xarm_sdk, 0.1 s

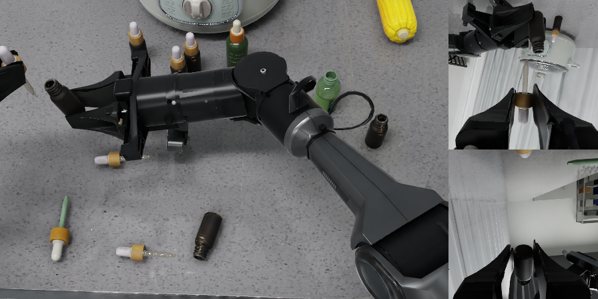R 406 183 114, -3 99 -17, -100 -3 4, 22. L 375 222 228, 67 -65 -35, 64 75 -16, 19. Camera 11 -15 690, 51 4 -86, 3 -100 -2
right.set_servo_cartesian([405.6, 182.8, 113.9, 168.0, 80.2, -100.1])
right.set_gripper_position(188)
left.set_servo_cartesian([374.6, 221.7, 228.2, -155.2, 67.5, 162.4])
left.set_gripper_position(160)

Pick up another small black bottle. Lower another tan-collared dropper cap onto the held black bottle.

right.set_servo_cartesian([386.4, 181.7, 141.1, 151.8, 84.5, -111.9])
right.set_gripper_position(100)
left.set_servo_cartesian([379.9, 219.4, 241.5, -143.4, 69.5, 174.4])
left.set_gripper_position(49)
